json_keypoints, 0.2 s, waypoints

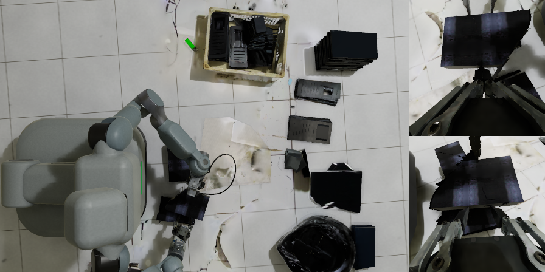R 245 -213 126, 18 59 -79, 95 -31 -1, 52. L 291 -79 134, -9 -53 -84, -95 31 -9, 0. Camera 299 240 2021, 3 -2 -100, 100 -1 3
{"right": {"points": [223.5, -283.8, 220.8, 210.9, -201.8, 126.9, 279.4, -224.1, 125.9]}, "left": {"points": [301.3, -15.0, 235.0, 281.1, -75.8, 133.1, 300.0, -82.0, 134.9]}}

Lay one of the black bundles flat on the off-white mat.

{"right": {"points": [245.3, -244.8, 230.6, 239.5, -158.7, 140.1, 305.5, -183.3, 139.9]}, "left": {"points": [318.2, -6.4, 238.8, 297.3, -67.0, 136.9, 315.7, -74.4, 139.5]}}
